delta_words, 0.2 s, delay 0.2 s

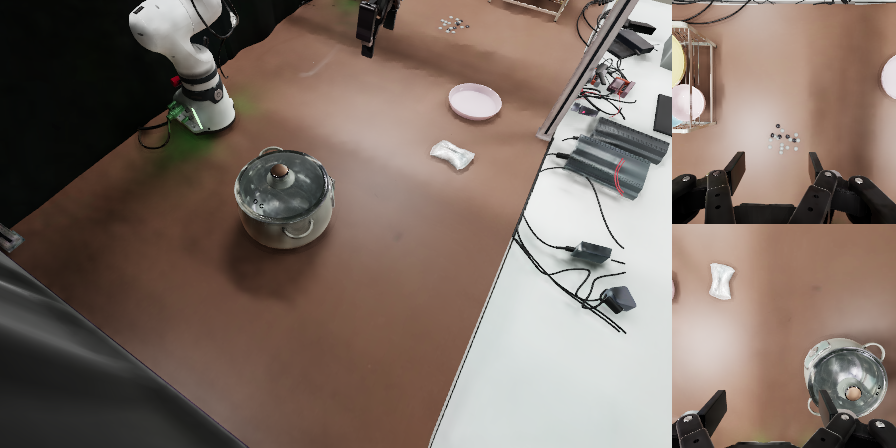R 83 391 671, -1 100 9, -48 7 -87, 88. L 612 370 1535, 6 100 -6, -51 -2 -86, 66. Camera 855, 0 84 54, 100 0 0

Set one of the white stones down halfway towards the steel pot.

L left 42 down 123 away 29 tipaway 1 tipleft 1 close 35
